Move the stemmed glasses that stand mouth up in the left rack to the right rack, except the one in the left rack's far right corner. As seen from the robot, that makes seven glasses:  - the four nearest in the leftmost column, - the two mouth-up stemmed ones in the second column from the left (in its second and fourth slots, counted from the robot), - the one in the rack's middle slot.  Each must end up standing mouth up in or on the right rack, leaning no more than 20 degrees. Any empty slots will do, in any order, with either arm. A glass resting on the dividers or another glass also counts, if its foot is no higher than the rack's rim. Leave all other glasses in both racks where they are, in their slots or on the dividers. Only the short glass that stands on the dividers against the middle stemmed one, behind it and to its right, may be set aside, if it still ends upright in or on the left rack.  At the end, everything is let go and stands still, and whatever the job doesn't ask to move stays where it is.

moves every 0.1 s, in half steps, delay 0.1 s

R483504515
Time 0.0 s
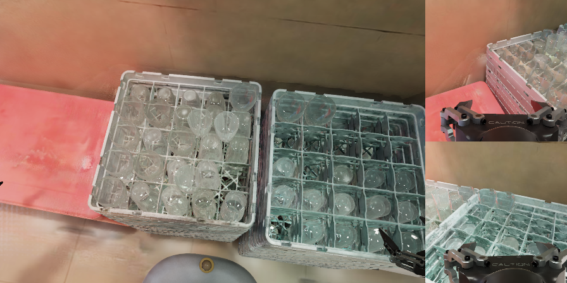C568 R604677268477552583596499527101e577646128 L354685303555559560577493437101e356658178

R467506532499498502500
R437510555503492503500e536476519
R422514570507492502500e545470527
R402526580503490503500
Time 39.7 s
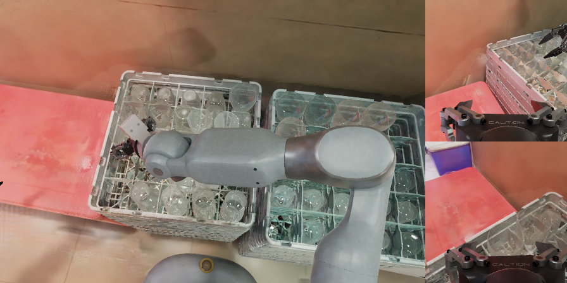C568 R433703337445569548566501575100e553614284 L354685303555559560577493437101e356658178

R484544511
R493522506
R498508501
hold
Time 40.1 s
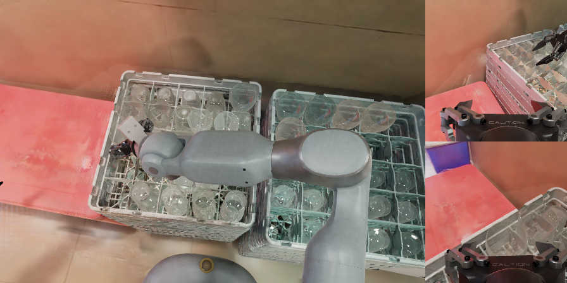C568 R431710339445569548567501575100e549623286 L354685303555559560577493437101e356658178

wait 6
R491516513
R480530524
R480542524
R483544521e486562502
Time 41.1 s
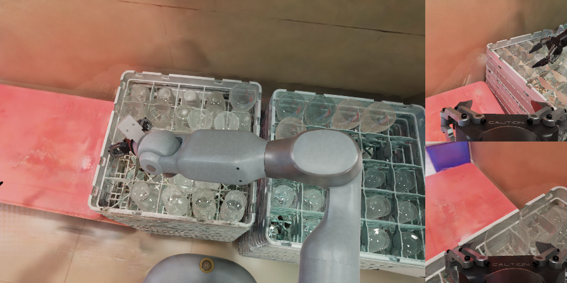C568 R428714341445569547566501575100e547626286 L354685303555559560577493437101e356658178

R493538512e498562501
R497528503
R499508504501502502473
R501500504502500499473
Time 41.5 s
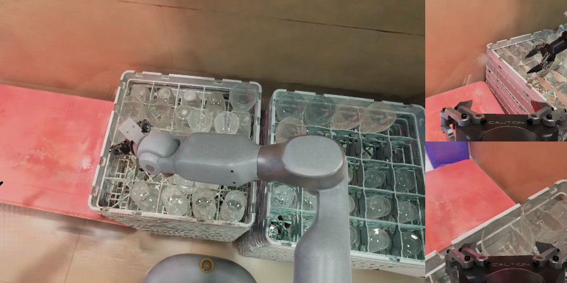C568 R426721343445569547566501575096e545635287 L354685303555559560577493437101e356658178

R500498500500500500480
R500498500500500500488e506514498
R501482502500500500488e508506498
R500468506500502500488
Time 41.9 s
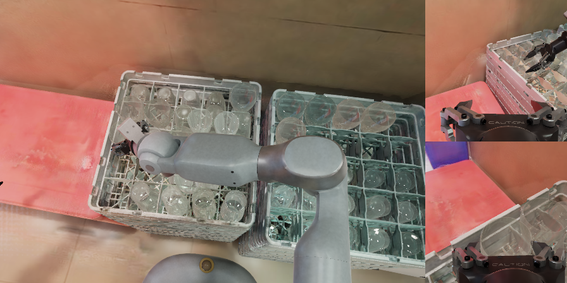C568 R427721344445569547566501575086e546635287 L354685303555559560577493437101e356658178

R498454507
R498444507
R497444505
R500446506
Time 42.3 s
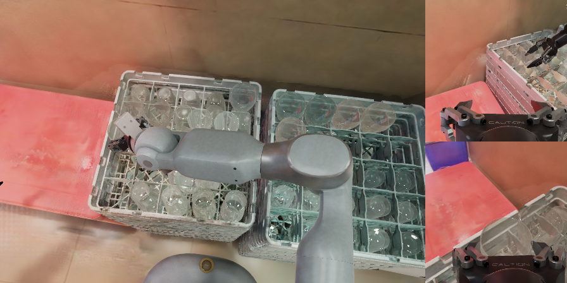C568 R427714344446570547567501575086e547632287 L354685303555559560577493437101e356658178

R497446505
R497446505
R497442503
R499440504
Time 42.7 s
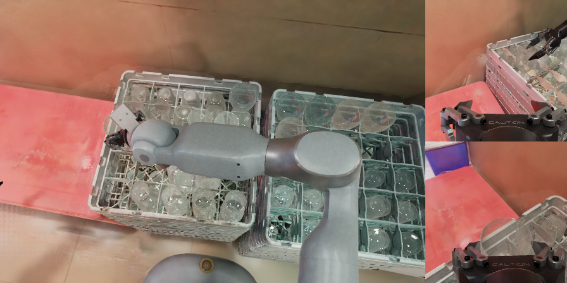C568 R427705344446570547567501575086e548627286 L354685303555559560577493437101e356658178

R498428507
R499418511
R500388515e505422488
R503366518e503400482
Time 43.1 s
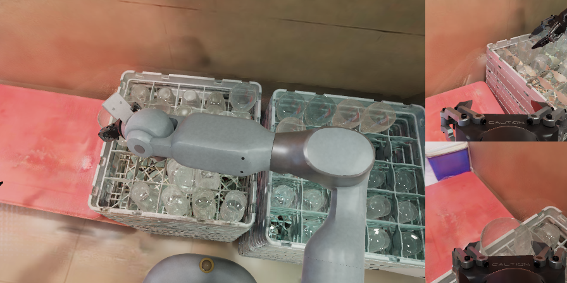C568 R427692344446570547567502575086e550620285 L354685303555559560577493437101e356658178

R539368512
R576384504504502501490
R613432487502504501490e599432445
R626468475e608440434
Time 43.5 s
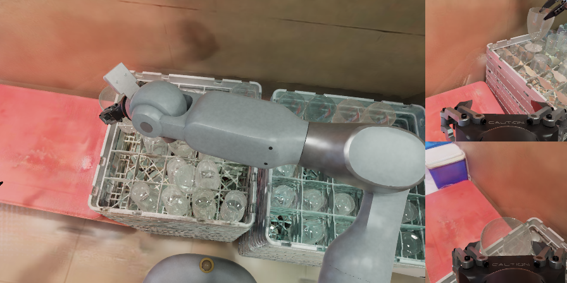C568 R438670346446569548568501574086e559605279 L354685303555559560577493437101e356658178

R642494479501504498490
R640496488
R636494489502504499490e597476417
R641496491e588472407
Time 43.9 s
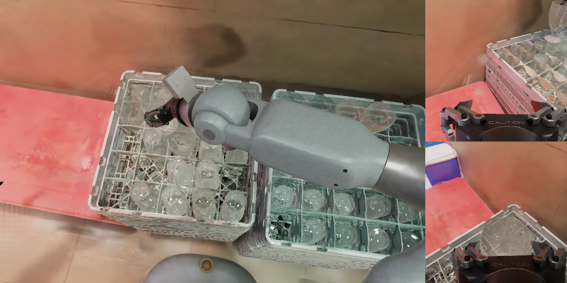C568 R467668342448569550570502572086e581598265 L354685303555559560577493437101e356658178

R642494493502504499490
R645494497502506499490
R640496494502506499490e568498402
R640494494500506500490e555494401
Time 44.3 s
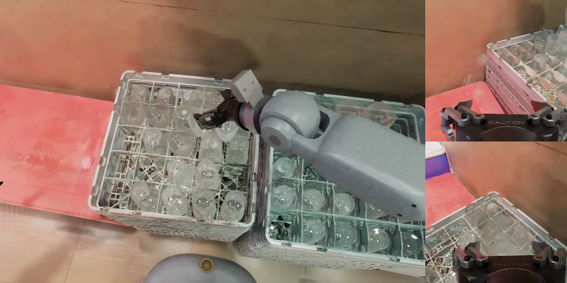C568 R497668341449569551572501569086e599598246 L354685303555559560577493437101e356658178

R642492495502506499490
R643492499502506499490
R643494499502506501490e538516412
R644492501502508501490e527510418
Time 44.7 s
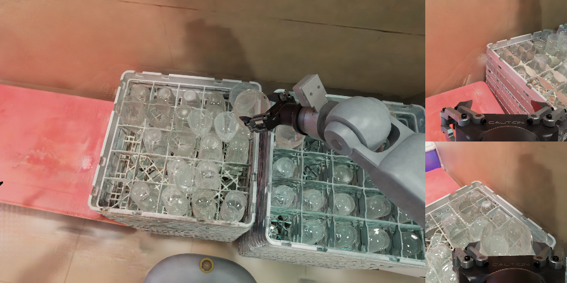C568 R525668339451569552574501568086e610600226 L354685303555559560577493437101e356658178

R650492501502508499490
R648490502502508499490
R648494502500508500490
R646494501502506499490e510514454
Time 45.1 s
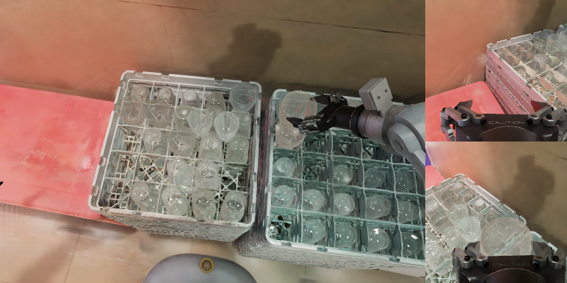C568 R555669337453570554576501565086e615605212 L354685303555559560577493437101e356658178

R630518499502506501490e508514462
R616542492502506499490
R566564490
R522572496
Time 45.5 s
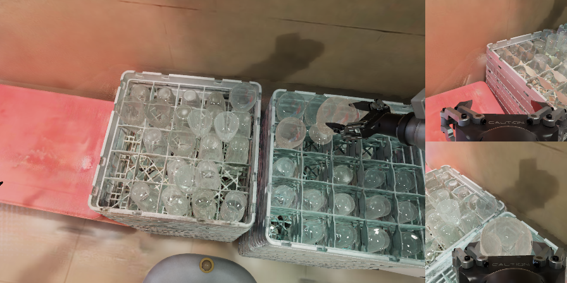C568 R579675336454569556578501563086e617609205 L354685303555559560577493437101e356658178

R501562504
R501548512
R504520513
R504504505
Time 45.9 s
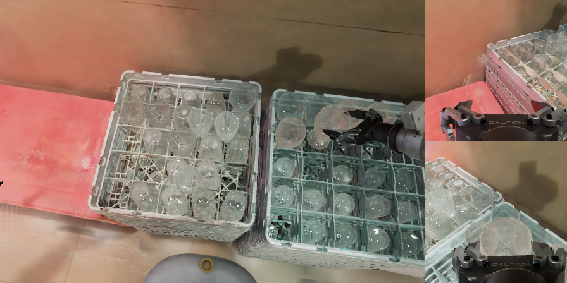C568 R580686336454569556578501563086e617610207 L354685303555559560577493437101e356658178

R504496505
R501496504e497490503
R501496504
R501494504
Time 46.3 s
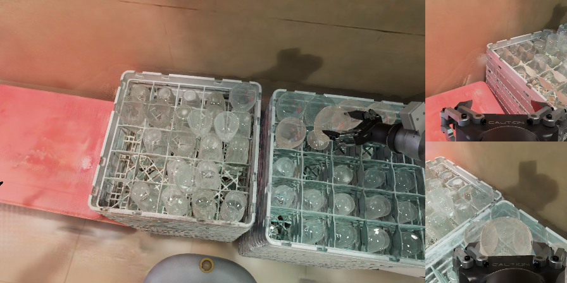C568 R580687336454569556578501562086e617610208 L354685303555559560577493437101e356658178

R501496504
hold
hold
hold
hold
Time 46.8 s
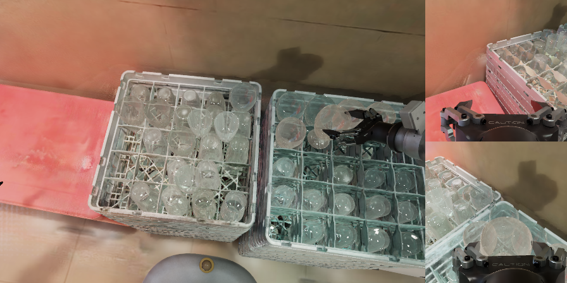C568 R580687337454569556578501563086e616609208 L354685303555559560577493437101e356658178

hold
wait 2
R499514496
R500528492
R499544488
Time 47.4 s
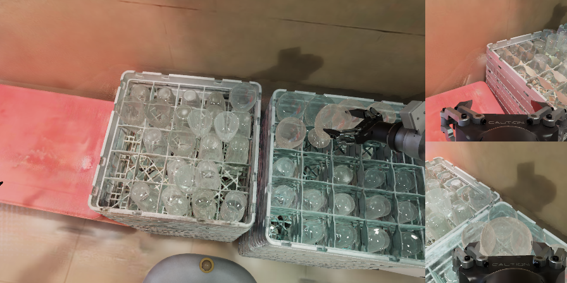C568 R581687337455569557578500562086e616609208 L354685303555559560577493437101e356658178

R497550490
R498552492
R498554494
R498554494
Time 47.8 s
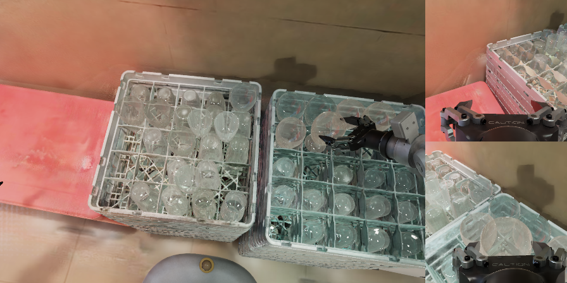C568 R581697336454569557578500562086e617611209 L354685303555559560577493437101e356658178

R501554496
R499552498
R501552498
R500542500
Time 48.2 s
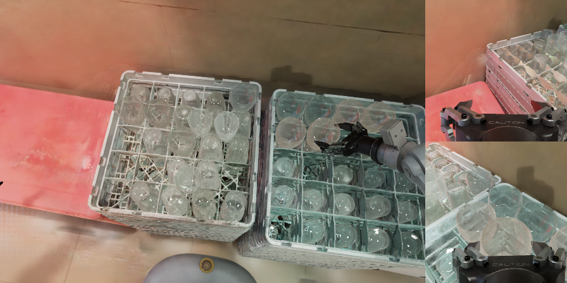C568 R580707336454569557578500562086e616612213 L354685303555559560577493437101e356658178

R501532504
R501516504
R502506501
hold
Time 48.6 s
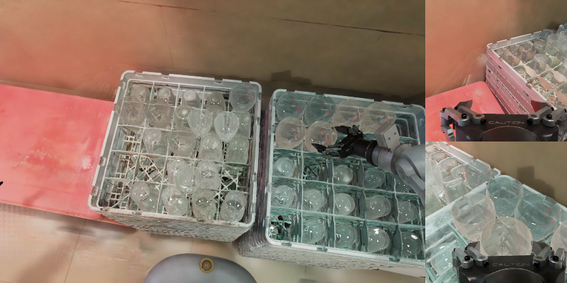C568 R581712337455569556578501562086e616612217 L354685303555559560577493437101e356658178

hold
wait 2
R498498499500500500515
R498498499500500500515
R498498501500500500512
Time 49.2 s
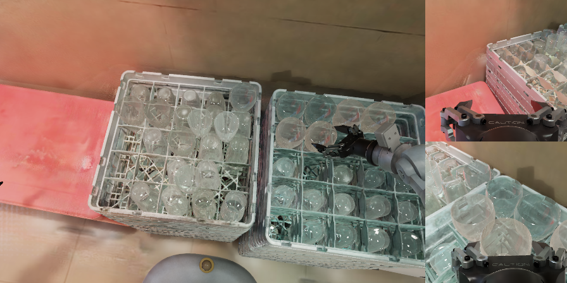C568 R581711337455569556578500562092e616612216 L354685303555559560577493437101e356658178

R501500498
R499470496
R497442497
R457428495500504500500
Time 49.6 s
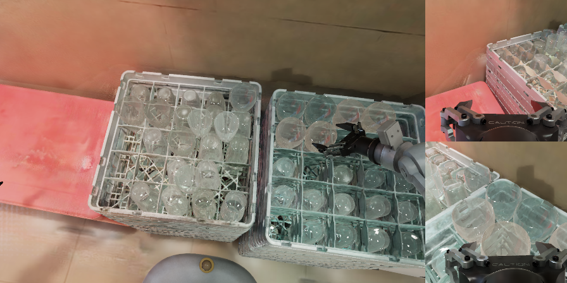C568 R581707337455569556578501562100e616612215 L354685303555559560577493437101e356658178

R421428491500506500500
R377452483501510502500
R362480481500518500500
R346500471496518499500
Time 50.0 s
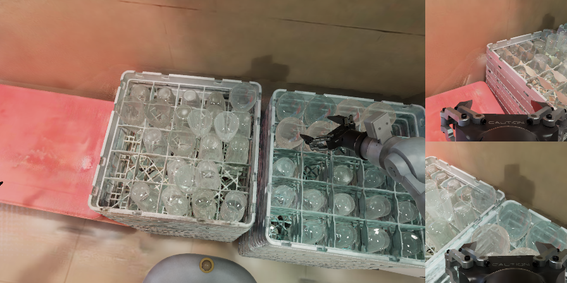C568 R566695337461569562585500553100e616609212 L354685303555559560577493437101e356658178

R346504471496520499500
R350506470496524499500
R350508468496524499500
R350508470496524499500
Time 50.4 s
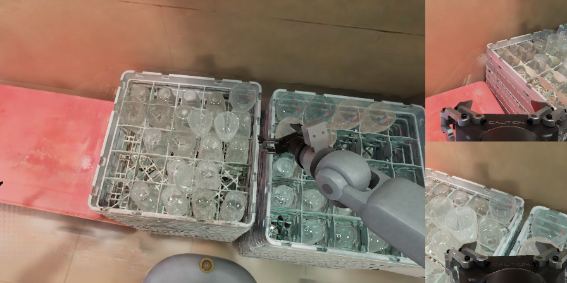C568 R537694333475570567594501534100e610603227 L354685303555559560577493437101e356658178

R353508471496526499500
R354506475497526497500
R354506475498524499500e365508648
R357504480498522499500e360526629
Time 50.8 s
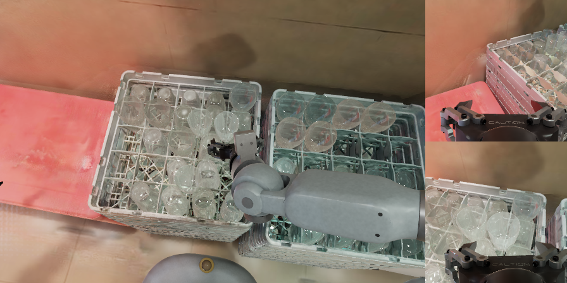C568 R508695328491571570599501512100e588597258 L354685303555559560577493437101e356658178

R358504484496522501500
R369516493498518501500
R383530504500514500500
R428552518500508500500e416560542
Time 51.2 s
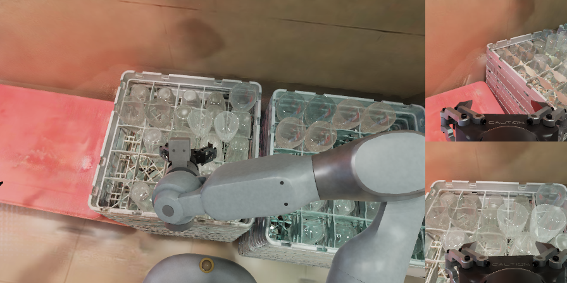C568 R480697325501572569600501497100e559603279 L354685303555559560577493437101e356658178

R462562527e458568528
R494560523
R500546516
R505524511
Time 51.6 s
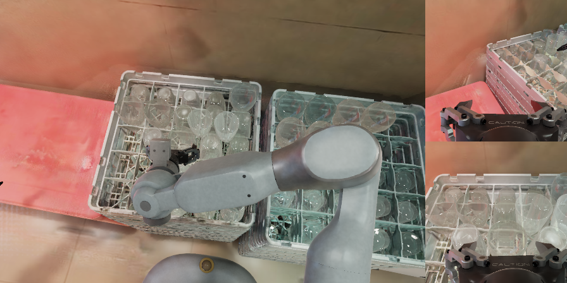C568 R472708329503572569600501495100e548612285 L354685303555559560577493437101e356658178

R503510503
hold
hold
R504518515
R506534529
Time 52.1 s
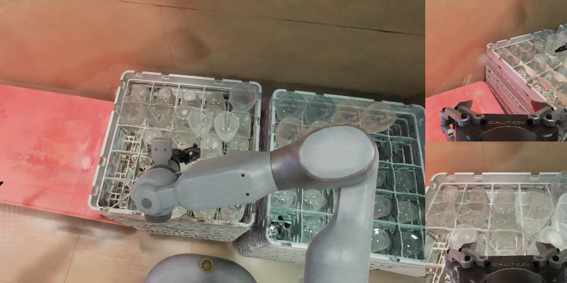C568 R472710330503572569600501494100e548614285 L354685303555559560577493437101e356658178

R509546533
R508548527e502548506
R506540513e504546505
R507534502
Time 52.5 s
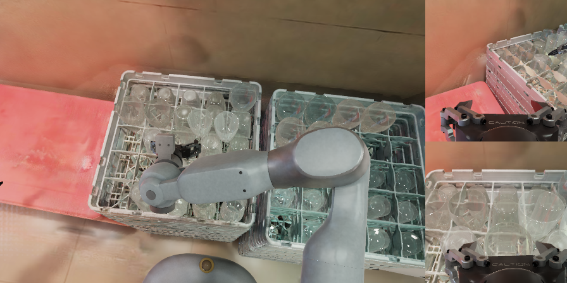C568 R473718336503572569600501495100e548620286 L354685303555559560577493437101e356658178

R504516501498502501473
R504506499499502498473
R500500500500500500481
R498500501500500500488e508516500
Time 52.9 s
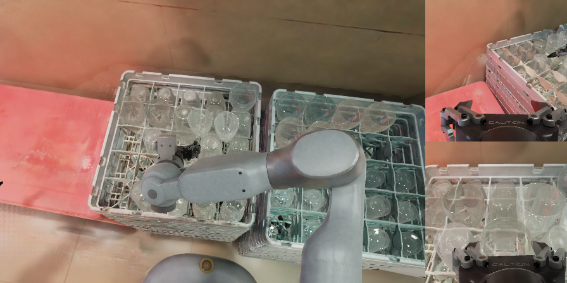C568 R474721336504572569600501494086e548624286 L354685303555559560577493437101e356658178

R498484501502500499488e508508500
R496470501504500501488
R496456499
R497450497506500498490
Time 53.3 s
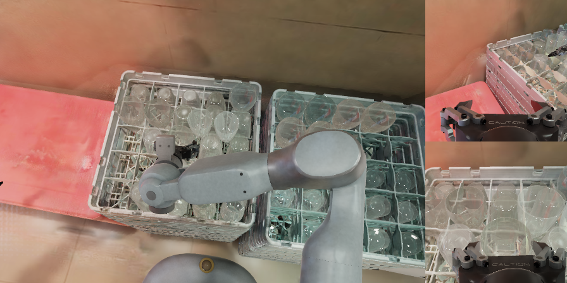C568 R473718336504572569600501494086e548624286 L354685303555559560577493437101e356658178

R497448497506500498490
R495450495506498500490
R496450499
R501452502
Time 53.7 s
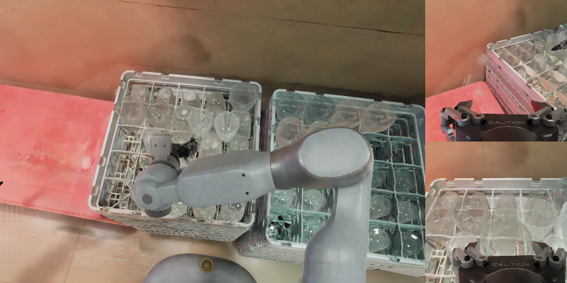C568 R472709334504570572600501494086e549618285 L354685303555559560577493437101e356658178

R501448504
R501446504e502456491
R502434508e505448488
R501420512
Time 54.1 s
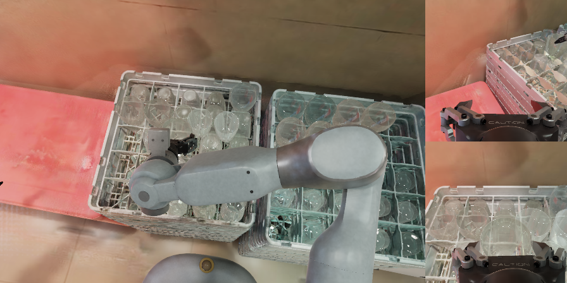C568 R472699334504570571600501494086e550612284 L354685303555559560577493437101e356658178

R502396514
R502376514502498499490
R530374510502494499490
R560384506502490501490
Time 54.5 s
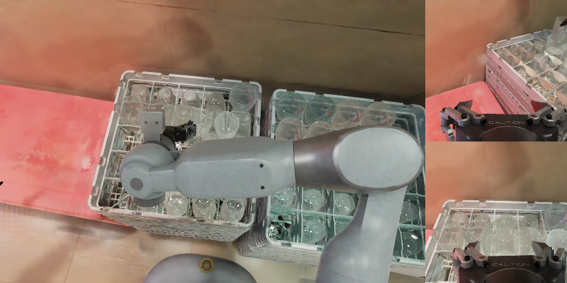C568 R473679335503570571600500496086e556602279 L354685303555559560577493437101e356658178

R600430493502488501490
R622470482502484501490
R639496484499484498490
R640498489499484498490e640524384
